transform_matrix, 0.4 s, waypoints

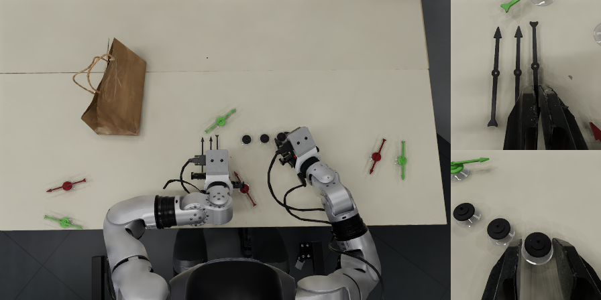R 327 -135 17, 70 43 -57, 50 -86 -3, 24. L 267 25 16, 64 2 -77, 0 -100 -2, 3. Camera 149 7 860, 18 0 -98, -2 -100 0
right matrix: 0.507 0.504 0.699 0.327 0.270 -0.863 0.427 -0.135 0.819 -0.028 -0.573 0.017; gripper: 0.024
left matrix: 0.766 0.003 0.642 0.267 -0.013 -1.000 0.020 0.025 0.642 -0.023 -0.766 0.016; gripper: 0.003

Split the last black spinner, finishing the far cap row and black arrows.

right matrix: 0.512 0.489 0.706 0.325 0.275 -0.872 0.405 -0.140 0.814 -0.013 -0.581 0.013; gripper: 0.000
left matrix: 0.765 -0.011 0.645 0.264 -0.019 -1.000 0.005 0.021 0.644 -0.016 -0.765 0.015; gripper: 0.000
